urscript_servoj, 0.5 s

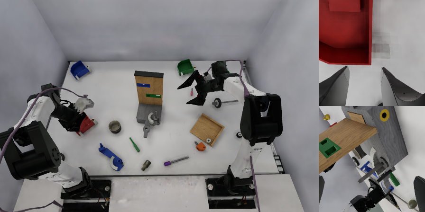R joints 5 111 79 -31 -46 50, 402 -132 130, 27 74 -62, -43 -48 -76, 92. L joints 19 91 63 -57 16 67, 264 385 75, 18 -24 -95, -74 -68 3, 33. Camera -109 9 852, 53 -2 -85, -2 -100 1
servoj([0.0803, 1.9294, 1.3874, -0.5433, -0.7970, 0.8752]) # right
rq_move(1) # right
servoj([0.3400, 1.5836, 1.0915, -0.9912, 0.2815, 1.1615]) # left
rq_move(163) # left

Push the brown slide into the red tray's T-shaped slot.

rq_move(0) # right
servoj([0.3380, 1.5837, 1.0822, -0.9840, 0.3267, 1.1567]) # left
